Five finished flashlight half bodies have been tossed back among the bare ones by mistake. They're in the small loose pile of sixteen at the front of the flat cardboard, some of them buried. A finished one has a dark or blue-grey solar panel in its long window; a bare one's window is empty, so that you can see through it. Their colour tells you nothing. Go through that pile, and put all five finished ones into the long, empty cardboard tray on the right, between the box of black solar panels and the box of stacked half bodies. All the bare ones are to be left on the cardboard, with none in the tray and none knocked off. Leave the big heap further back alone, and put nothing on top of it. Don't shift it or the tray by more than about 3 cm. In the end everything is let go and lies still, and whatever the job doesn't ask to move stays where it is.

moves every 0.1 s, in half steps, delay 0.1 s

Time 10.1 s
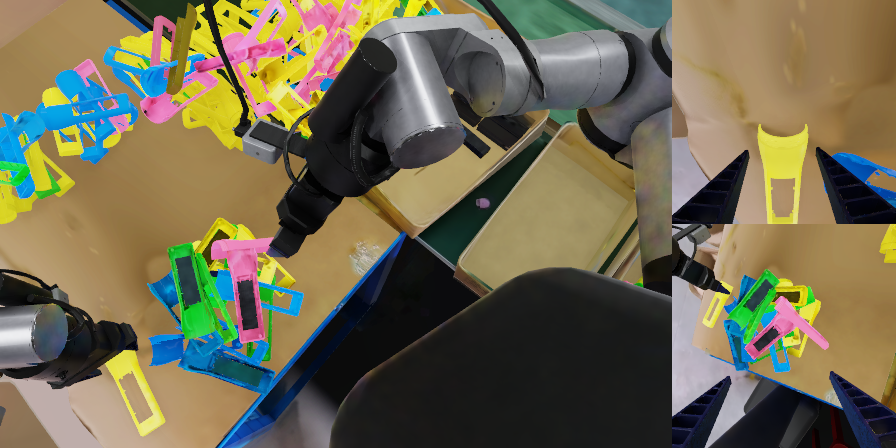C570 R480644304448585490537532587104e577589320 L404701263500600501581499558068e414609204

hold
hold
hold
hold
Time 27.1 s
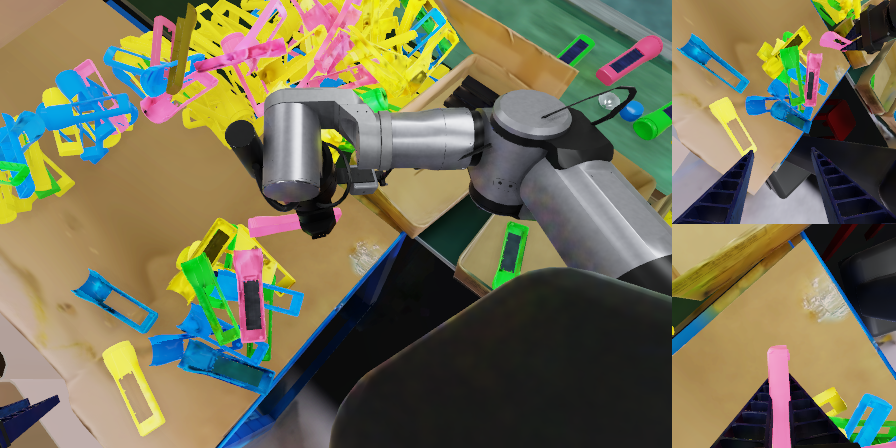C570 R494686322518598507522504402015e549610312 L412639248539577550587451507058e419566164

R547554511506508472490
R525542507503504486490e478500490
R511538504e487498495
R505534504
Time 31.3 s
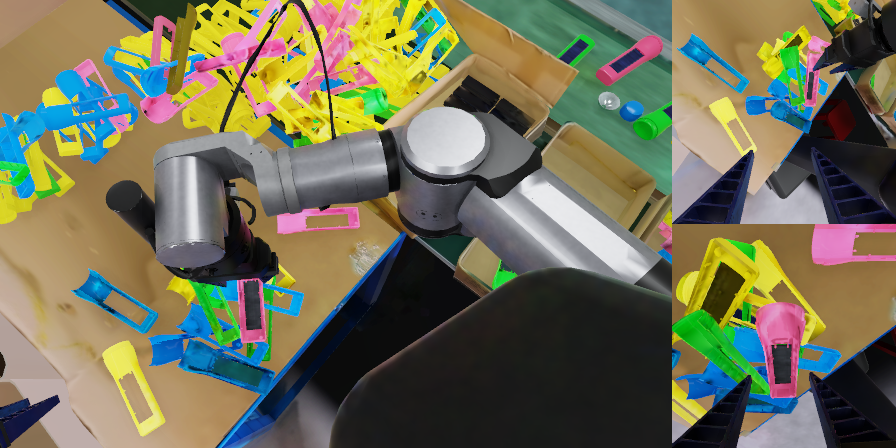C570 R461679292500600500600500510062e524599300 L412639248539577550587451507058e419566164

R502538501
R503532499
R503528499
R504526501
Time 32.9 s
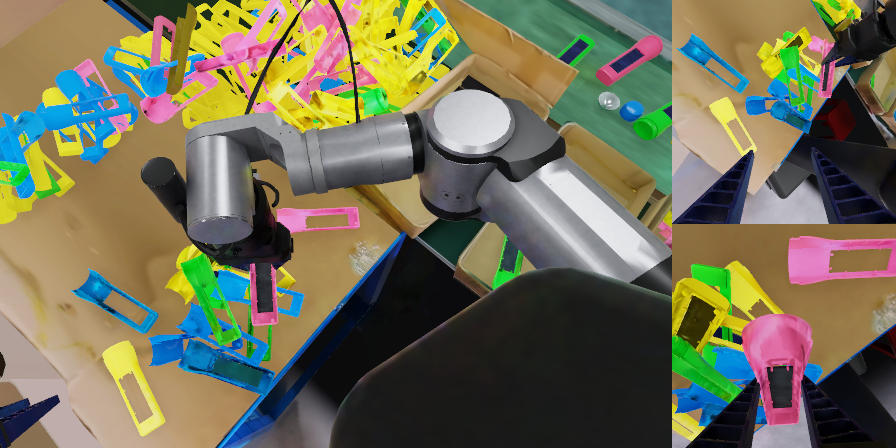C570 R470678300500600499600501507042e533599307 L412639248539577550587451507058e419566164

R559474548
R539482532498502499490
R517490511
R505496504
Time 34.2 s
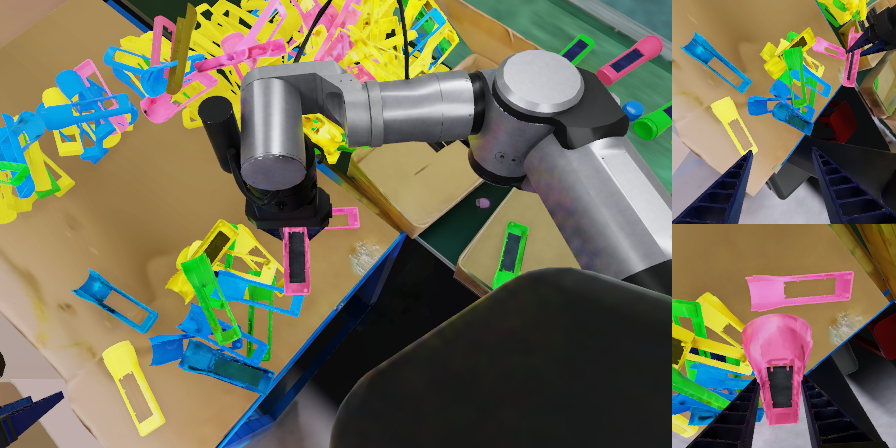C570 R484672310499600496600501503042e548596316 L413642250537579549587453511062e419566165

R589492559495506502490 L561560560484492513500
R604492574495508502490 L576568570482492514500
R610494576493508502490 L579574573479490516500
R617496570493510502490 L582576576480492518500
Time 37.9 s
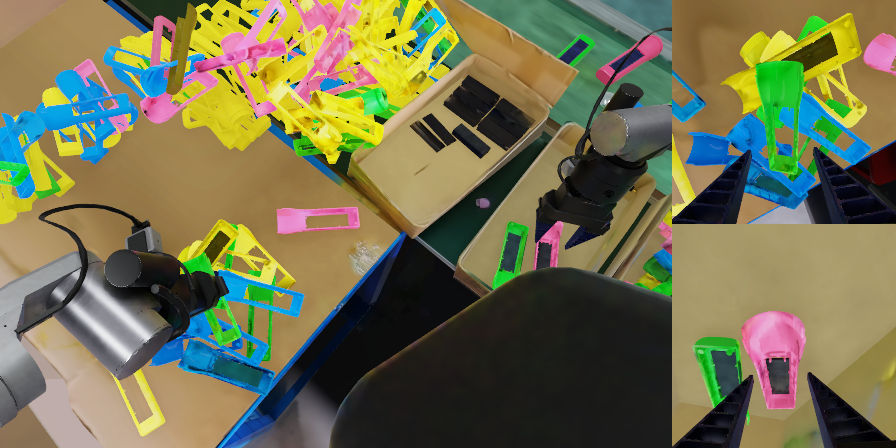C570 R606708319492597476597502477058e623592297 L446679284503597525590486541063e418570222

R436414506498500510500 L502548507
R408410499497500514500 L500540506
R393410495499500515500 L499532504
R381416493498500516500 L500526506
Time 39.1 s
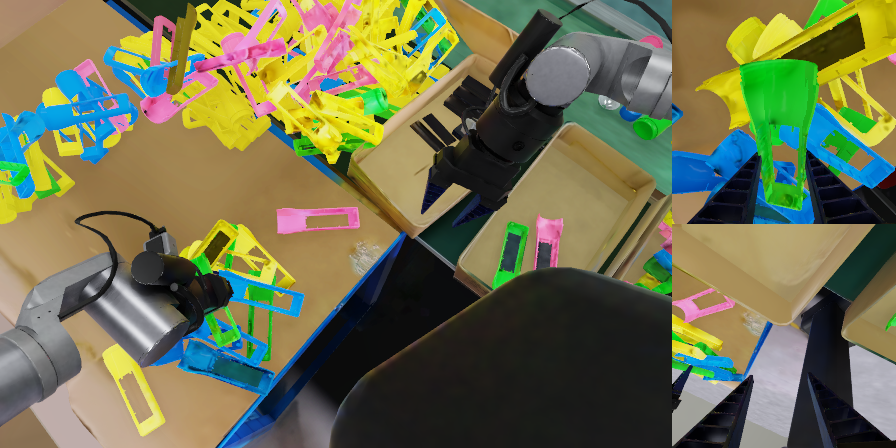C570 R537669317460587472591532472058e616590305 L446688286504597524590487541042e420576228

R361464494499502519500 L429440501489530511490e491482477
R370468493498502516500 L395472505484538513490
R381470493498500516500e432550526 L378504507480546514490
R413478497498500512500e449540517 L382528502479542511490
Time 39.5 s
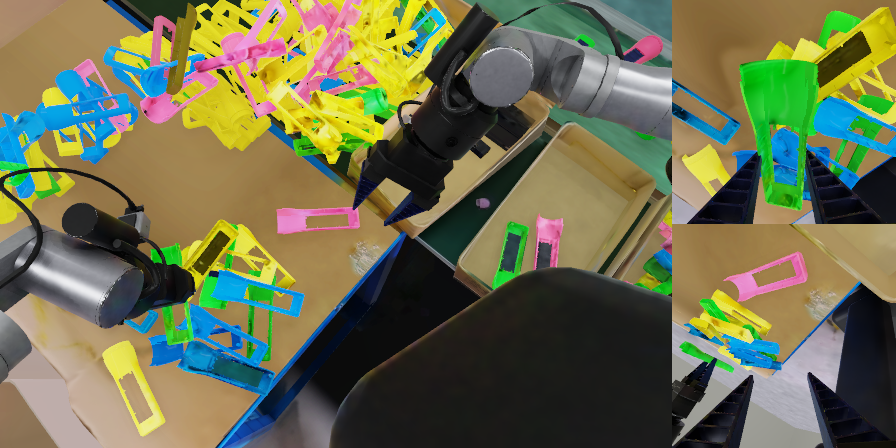C570 R509663315449581471585543470058e604600311 L430680286501599514599497515042e419574226

R439480498498500510500 L390536503481536510490
R471490502 L406538500482532508490
R491498501 L415536500483528506490
L444536500490518503490
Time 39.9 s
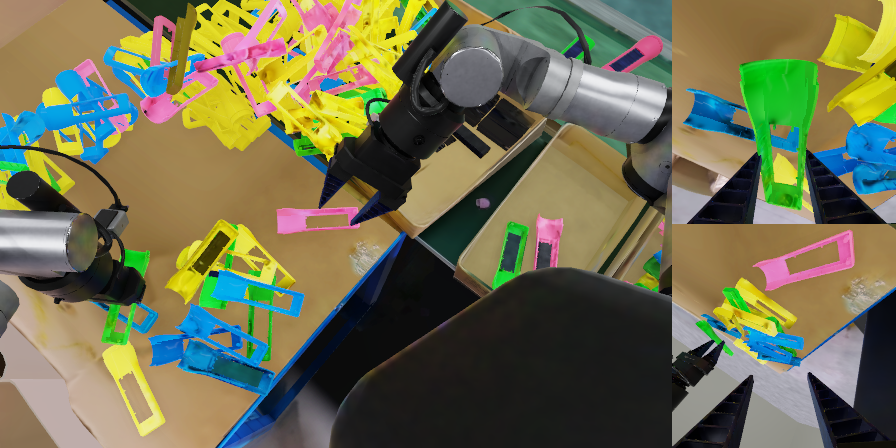C570 R498660314445578470583547470058e597605313 L409687286496600499599504485042e422585233

L468534501496506500490
L488534498
L498536499
L503522499500500500518
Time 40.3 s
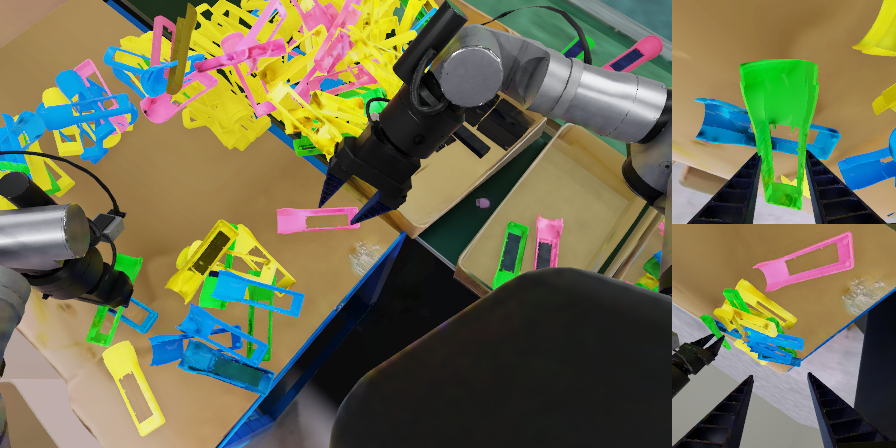C570 R498660315445578470583547470058e597605313 L403694286495600496598504479042e425593237

L503506499500500500518
L500500500500500500515
hold
hold
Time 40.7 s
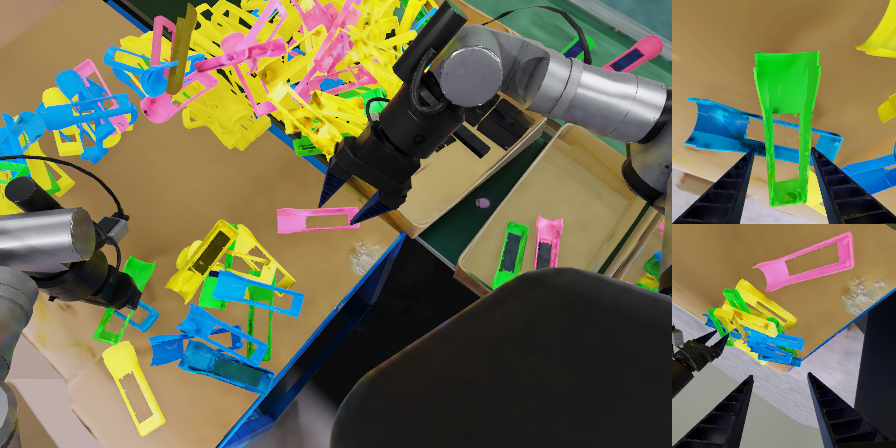C570 R498660315445578470583547470058e596605313 L403696286495600496598504479058e426594237

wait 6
R472502494504506495505 L502472501
R446504490509512488505 L504444500
R406504477515516484500 L509416476512492490500
R381508476520522480500 L518404447525484480500
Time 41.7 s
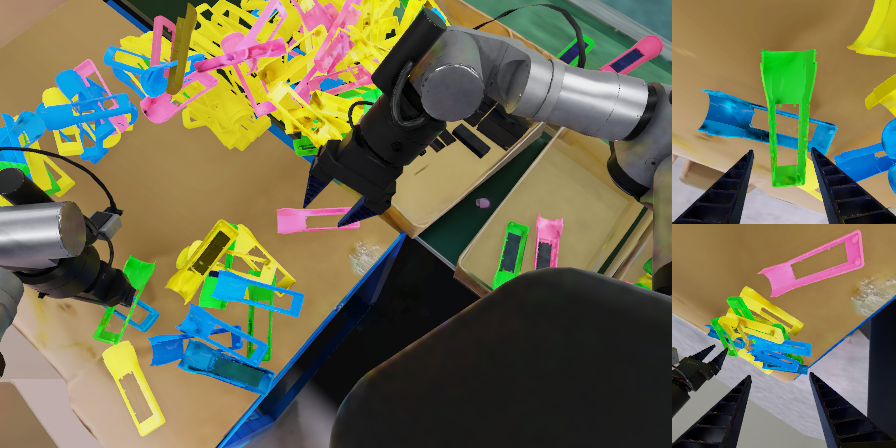C570 R490661314448583479583543465062e589604315 L404688285496600498598503481059e423588232

R367520467522522481500 L523394423533478470500
R364536470524524481500 L536390415535478464500
R378550473522524483500e341520469 L529386408534476462500
R389554477521524484500e350524449 L530386411535476460500
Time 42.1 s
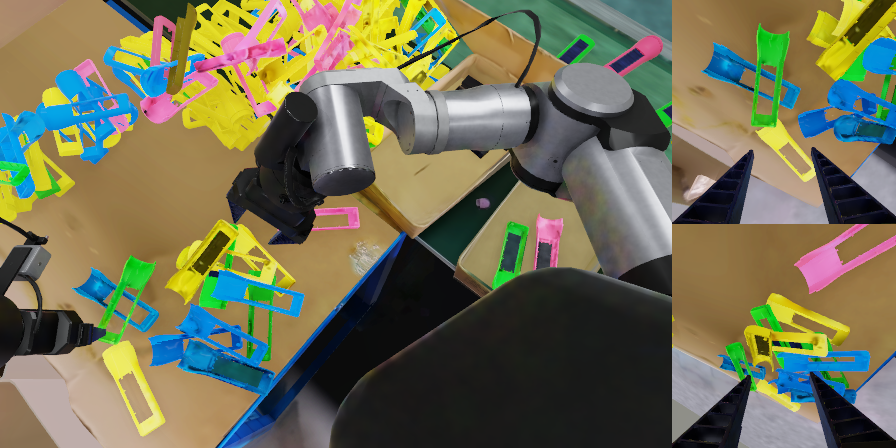C570 R462667309458591502581539456062e560605316 L407665269517596522599484497059e412572199

R420546485515518489500 L524396415529476462500
R446532490511512494500 L520404420527478463500
R478516502506508496500 L516430440519486473500
R494504498 L508454456512490481500
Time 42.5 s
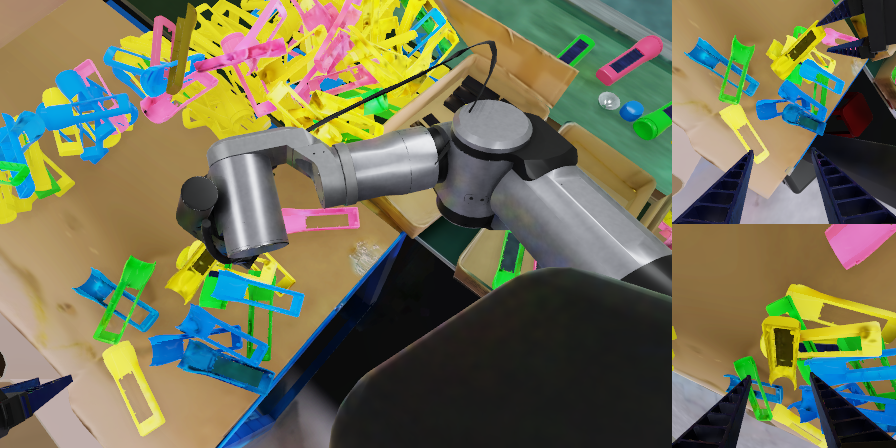C570 R447675306465592516578538451062e538608308 L411644253535581546590457506059e417566170

R500500504 L510478480504496489500
L502498490
hold
hold
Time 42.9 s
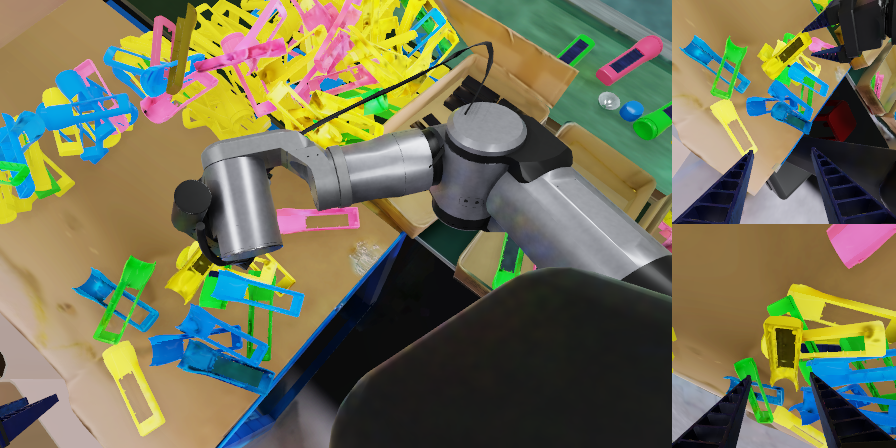C570 R447675307466593517578538450062e537608307 L412639249539577550587451507059e419565164

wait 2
R497520501499502502500
R495540502
R494548504500504500500
R491540507
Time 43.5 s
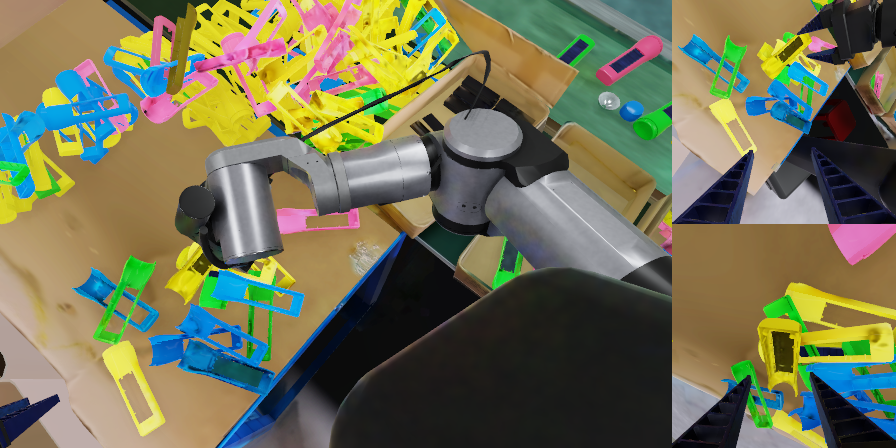C570 R446680307465592517577538450062e537610306 L412639249539577550587451507059e419565164

R491532507
R493528508
R493524506
R493524506
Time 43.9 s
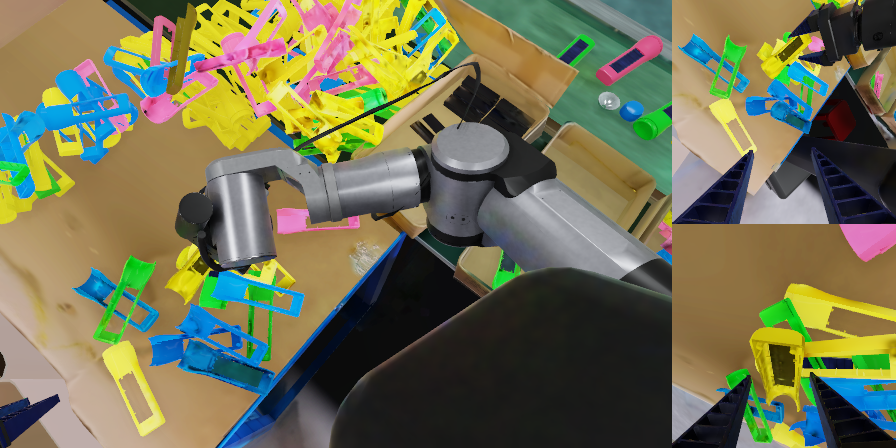C570 R444686308465592517577538449062e535612304 L413639249539577550587451507059e419565164

R496516505500500500460
R501506503500500500460
R502502501500500500460
R500502500500500500460
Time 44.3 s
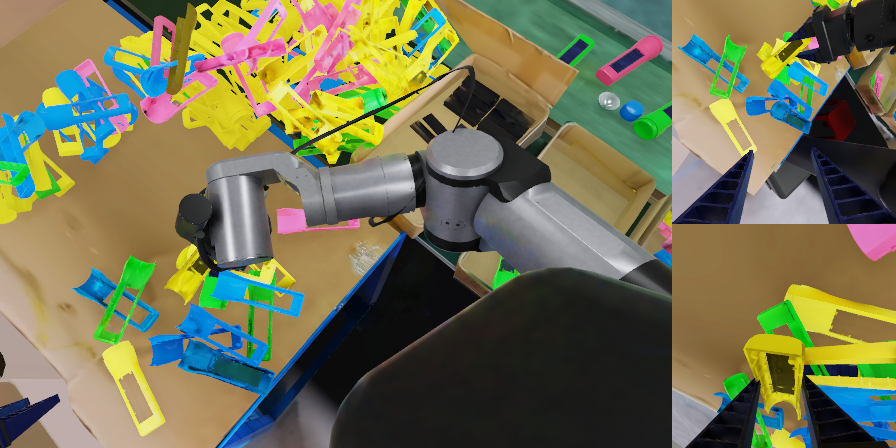C570 R443688308465592517577538449042e534613303 L413639249539577550587451507059e419565164

R501502503500500500460
R501502503500500500460
R504476501
R506452500
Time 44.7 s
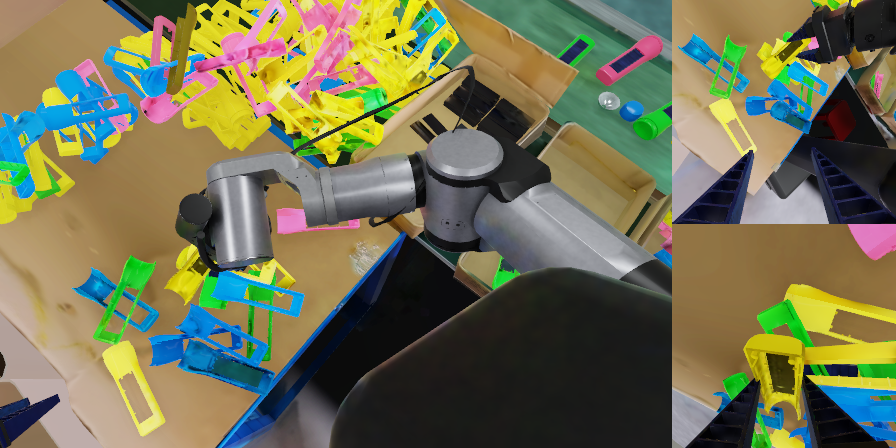C570 R443688308466592517577538449042e535613304 L413639249539577550587451507059e419565164

R530432499496504500490
R559428497492506499490
R594442500491506496490
R620458494489508496490
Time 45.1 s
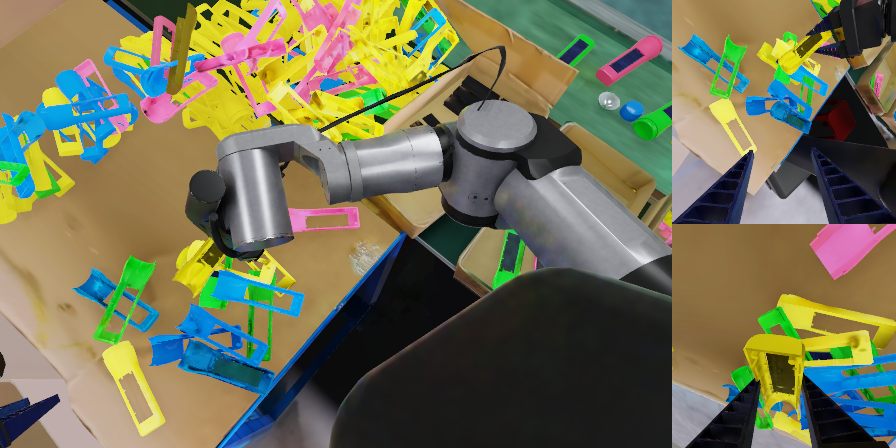C570 R453676308468594514576535445042e543608310 L413639249539577550587451507059e419565164

R621474492489508496490
R609482490488506498490
R581488495491506496490e572510508
R556492498494504498490e549512501
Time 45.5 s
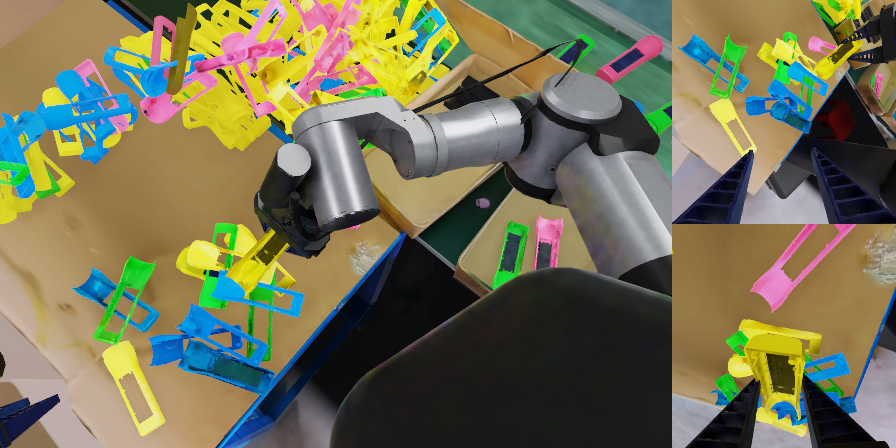C570 R477671308472596509573527438042e562607317 L413639249539577550587451507059e419565164

R525494497
R507498498
hold
hold
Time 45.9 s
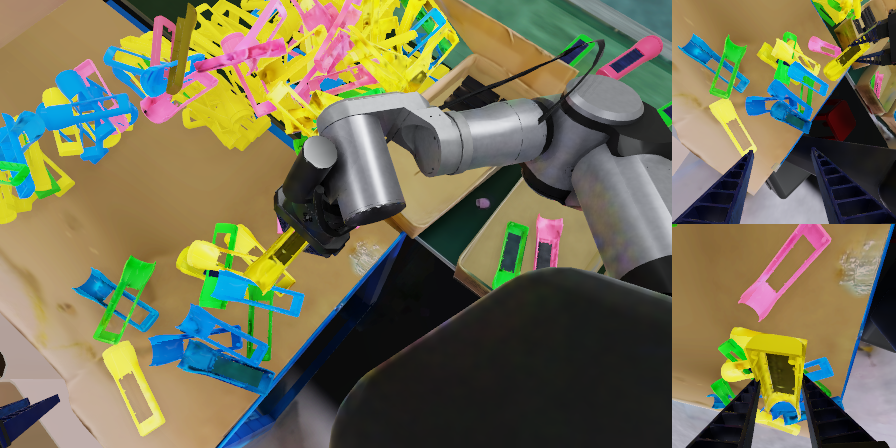C570 R482670308473596507573526437042e569608317 L413639249539577550587451507059e419565164

hold
R520498514498498499490 L517514506491494501500
R542498531496494499490 L532526512482486502500
R572500557496492499490 L559542525474478505500
R593500572494490498490 L575554528467474507500
R560502551496496499490 L558532522481488504500
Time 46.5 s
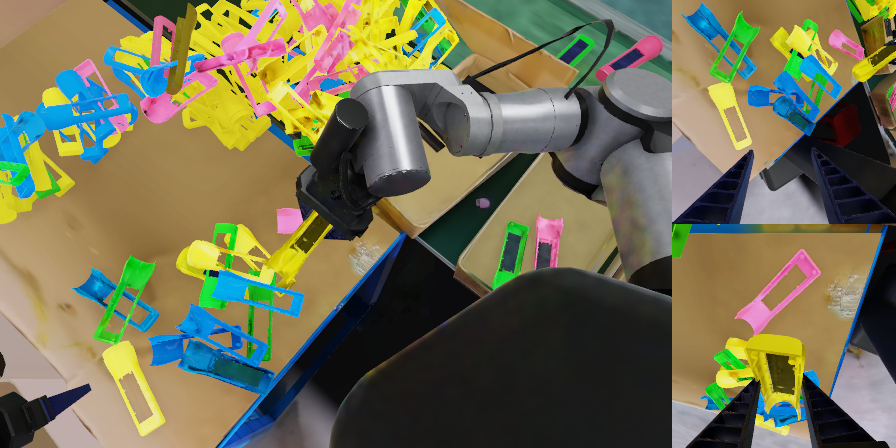C570 R493670315473596503577523441042e578606317 L420647251530586541585457529059e418565166

R565502555496494499490 L552532520483486506500
R547500535496492500490 L538530519483482506500
R572500559496496499490e547496490 L564536524481484506500
R547500533496494500490e529502492 L544530519483482506500
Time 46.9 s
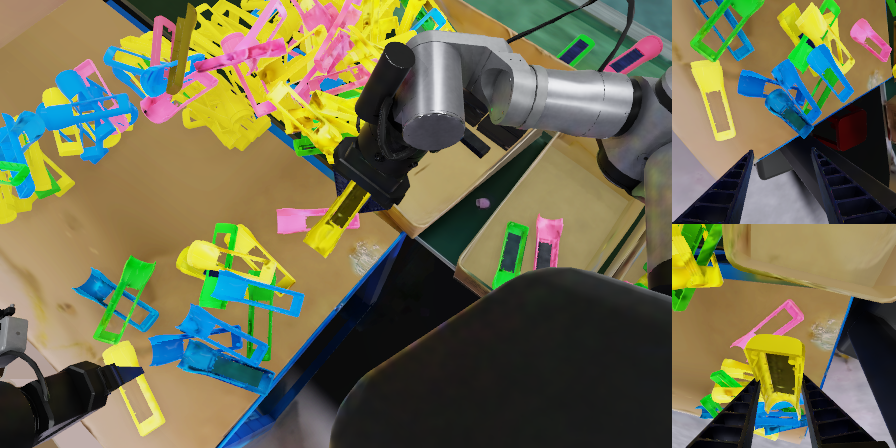C570 R506670324474597498581521445042e590602316 L430655255522593531581466547059e415566175

R579502545495498496490 L568542524477478510500
R610500542492486499490 L579562530468462518500
R642502531493488497490 L604576535464458521500e501516695
R643502497490486498490 L609582539463454524500e532524724
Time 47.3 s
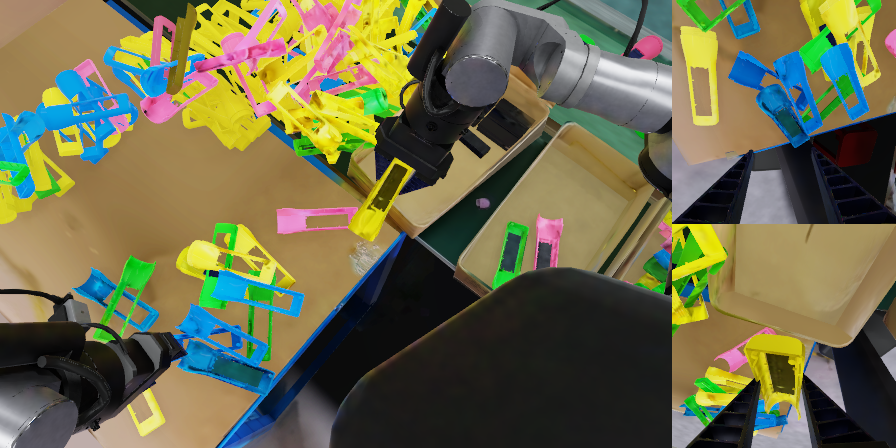C570 R525670332475596491586517451042e601599312 L442665259510598517571482568059e413569195

R639508472490486498490 L604580537466454528500e561532727
R638512463492488499490 L595574536469456531500e588542707
R639522456492486499490e568448445 L568554528480470524500e581538642
R639530456493486497490e552450449 L541532522490482515500
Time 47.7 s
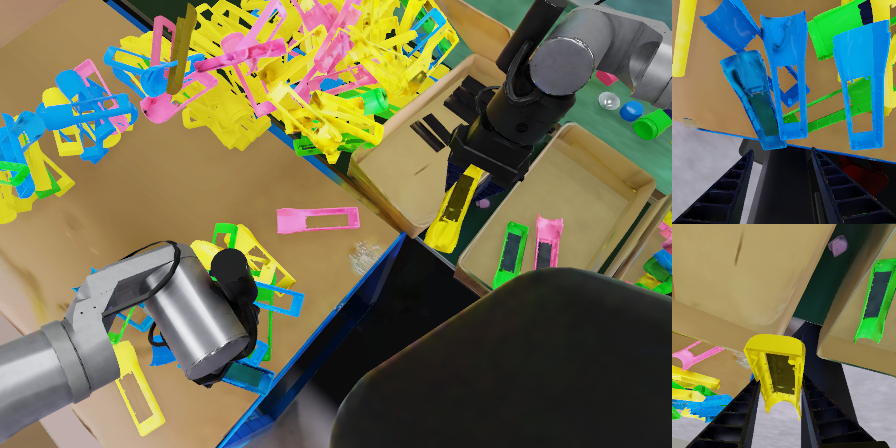C570 R551671327476596483590515459042e617589304 L460678265492600496549508587059e422575231

R633542454490486498490 L511514511495490507500
R632550458490488498490 L504502506
R620576465492492499490 L497498503
R608596470493492497490
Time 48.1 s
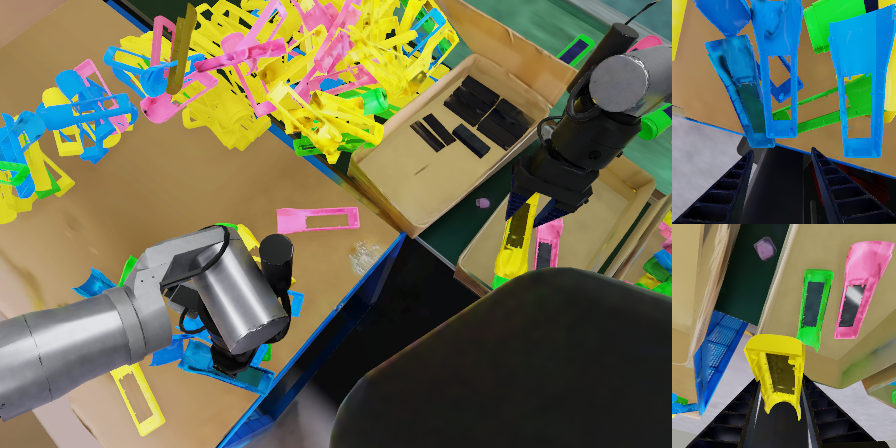C570 R581681318479594474595513470042e626582294 L465683267486599490542515589059e429578240

R588594471492494499490 Le494514498
R571582478494496500490 Le495516496
R545564487
R522548493498500499490
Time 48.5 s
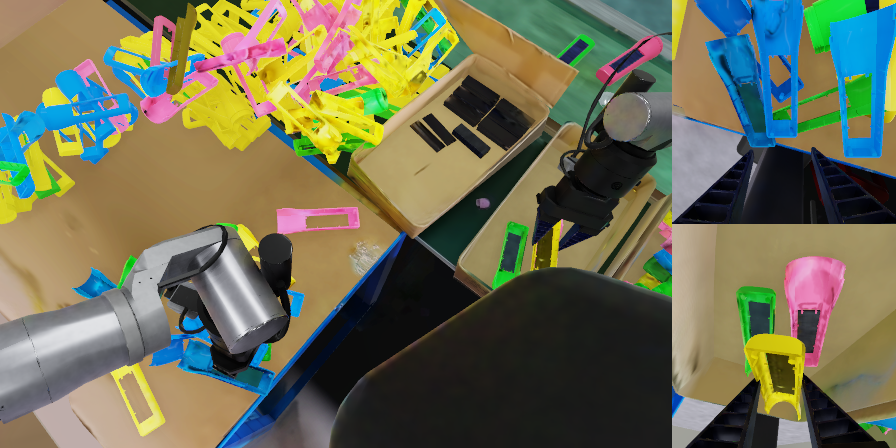C570 R597700312480593469596512475042e628593292 L465682267486599490542515589059e428580240

R506538500
R503536499
R502520501500498500518
R502506501500498500518
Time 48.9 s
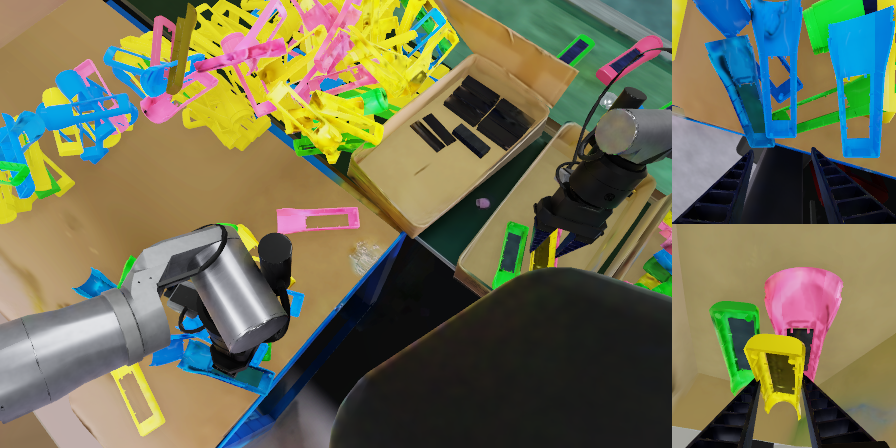C570 R599707312480593468596512475043e627600291 L465682267486599490542515590059e428580240

R501500503500500500515
hold
hold
hold
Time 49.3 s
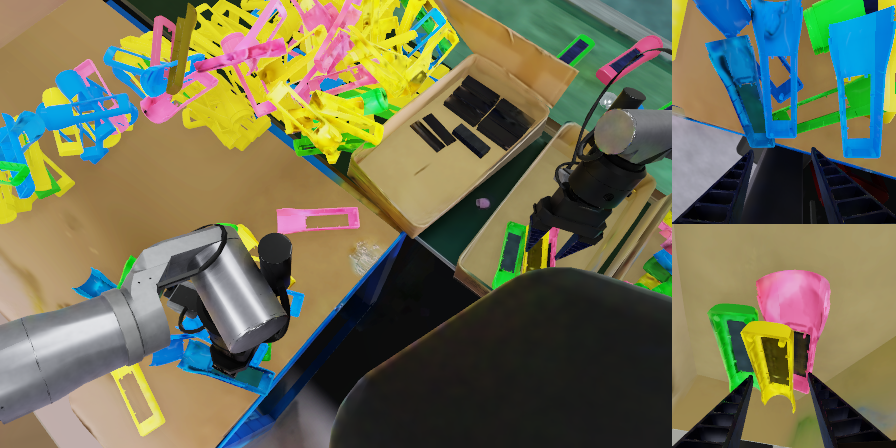C570 R599708312480593468596512475058e627600291 L465682267486599490542515590059e428580240

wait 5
R504478506 L499520497
R510456514 L495538496
R483434517503500503500 L497544490
R451422511502500505500 L497540492497500501500
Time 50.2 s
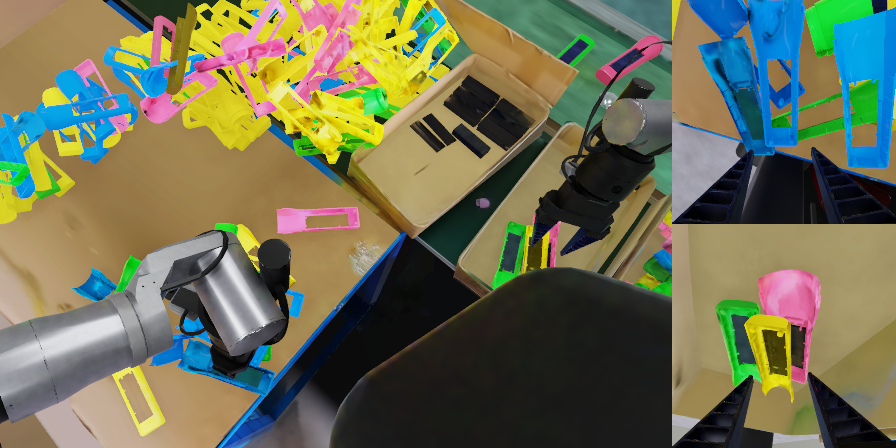C570 R599702314480593468596512475058e627597292 L464687267486599490542515589059e428583240

R415420504501500509500 L498534493
R393424500499500513500 L500528496
R385428499501500513500 L499524497e496530494
R382428502501500513500 L499524497e494532493
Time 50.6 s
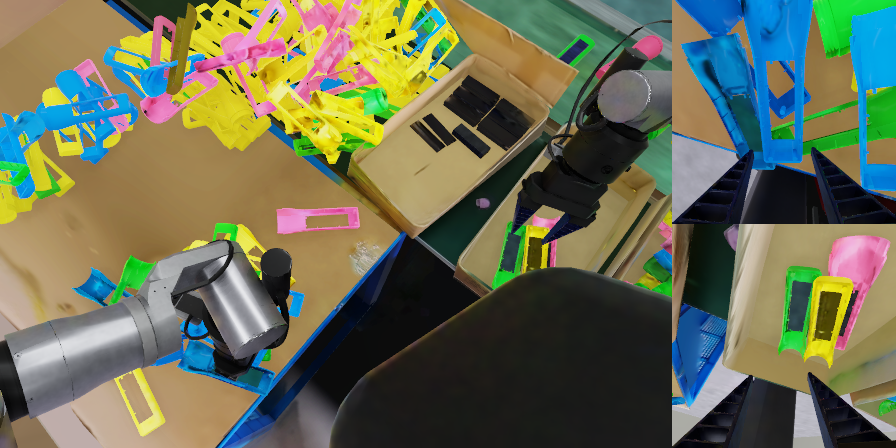C570 R581686314473591468595518473058e627588294 L463693266485598490542516589059e428587241

R376440500501500513500e489522513 L501514496501500498460
R370452500501500515500e485544518 L503504499500500500460
R363460499502500518500 L504500500500500500460
R364464502502500516500 L504500500500500500460
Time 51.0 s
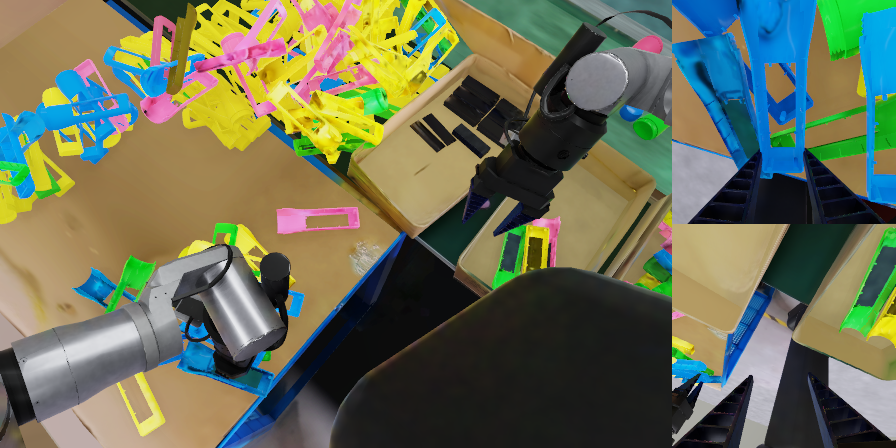C570 R555674315464588469592528472058e623591297 L462696266485598490542516589041e427590240

R366466498501500515500 L503476499500500500460
R366464498501500515500 L503450499500502500460e489480489
R368464499501500513500 L481428506e478464474
R368464499501502515500 L463422507501504498490
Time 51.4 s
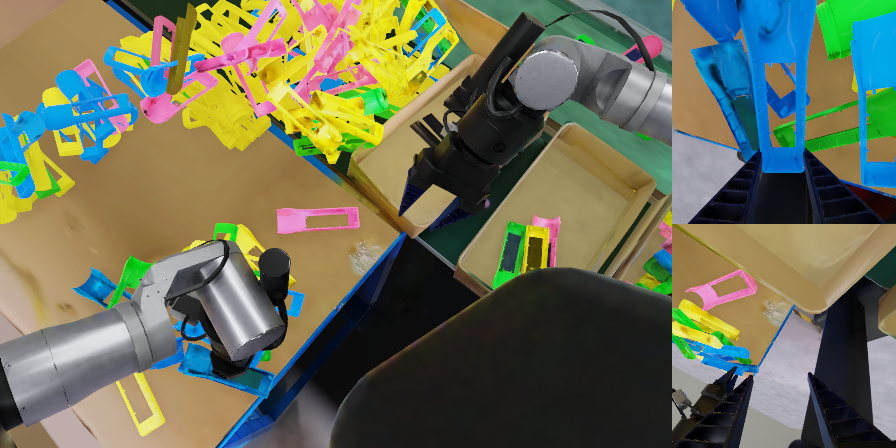C570 R527667315454584470588537471058e613602304 L462689265485598489542516589041e426587238

R379468499501502513500e429546529 L415440515503510499490
R391472499500502511500e429540524 L381464519503514499490
R418476501500500511500 L363480516502510501490
R443484504502500507500 L365488517502508501490
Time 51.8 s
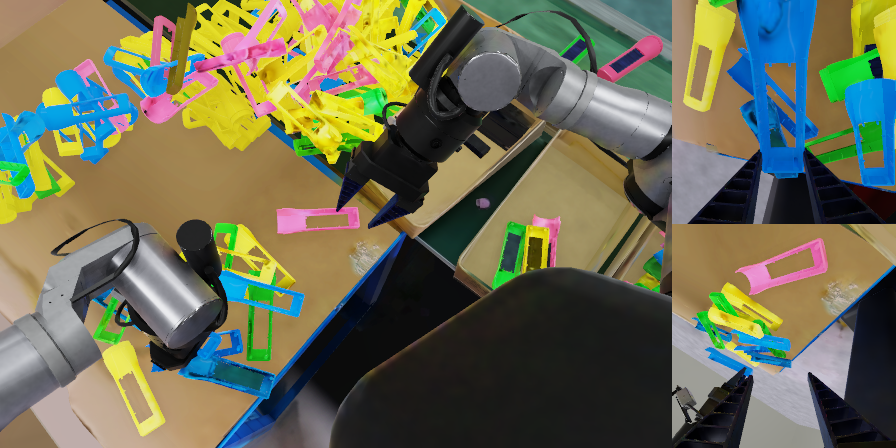C570 R503661314447579470584545470058e600610310 L443678268485599492551515585041e419580227

R473494503 L363494516503508499490
R491498501 L363496516503510499490
L363500516502510501490
L364502521502508501490e499508502
